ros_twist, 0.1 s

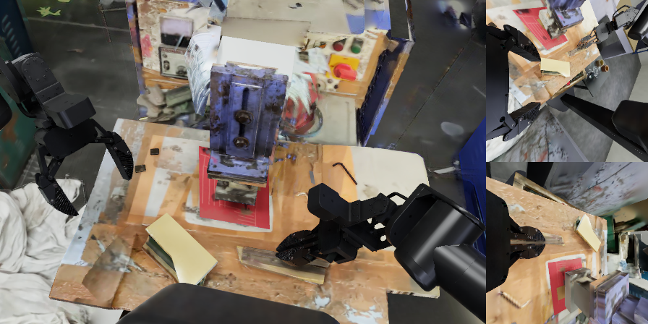R 422 -70 32, -1 65 -76, 100 1 0, 6. L 391 263 177, -34 -46 -82, -82 57 2, 101. Camera 3 1 855, 61 4 -79, 15 -99 6

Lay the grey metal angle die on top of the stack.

right_twist: {linear: {x: -0.013, y: 0.001, z: 0.109}, angular: {x: -0.03, y: 0.04, z: -0.02}}
right_gripper: {position: 0.000}
left_twist: {linear: {x: -0.002, y: 0.000, z: -0.003}, angular: {x: 0.00, y: 0.00, z: 0.00}}
left_gripper: {position: 0.100}
